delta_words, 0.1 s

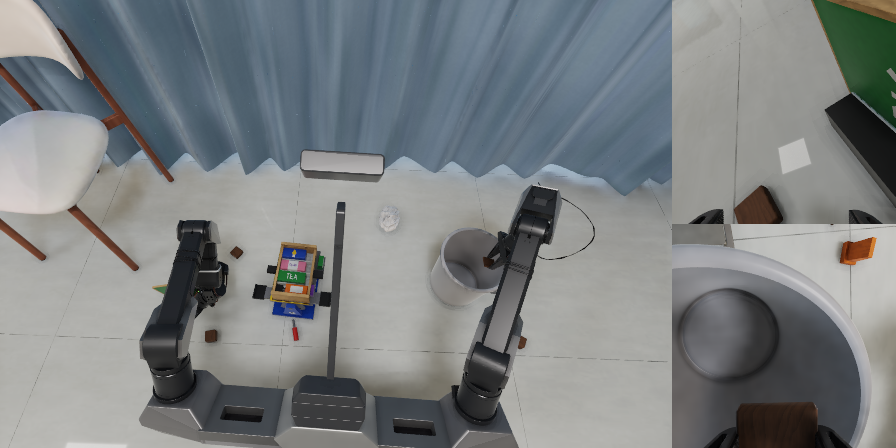R 502 998 431, -30 94 -16, -16 -22 -96, 36. L -489 1201 330, -70 70 -16, 20 40 89, 64. Camera 1284, 2 87 49, 100 -2 0

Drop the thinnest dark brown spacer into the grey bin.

R right 0 tipaway 0 close 36 L right 3 down 10 near 8 tipaway 5 ccw 7 tipleft 2 open 1
